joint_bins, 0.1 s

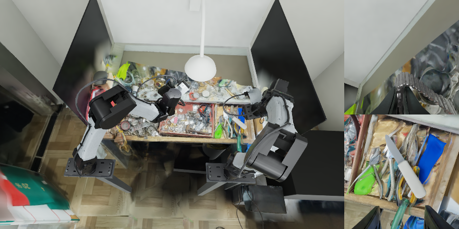R joints -26 75 50 -48 -14 -39, 256 -391 108, 35 10 -93, 26 -97 -1, 41. L joints -54 127 66 42 -53 35, 415 -27 103, 98 1 -19, -14 -64 -75, 8. Camera -167 -48 857, 47 0 -88, 3 -100 1

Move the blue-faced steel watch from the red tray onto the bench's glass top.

128 128 128 128 128 128 107 126 136 132 128 126 118 0
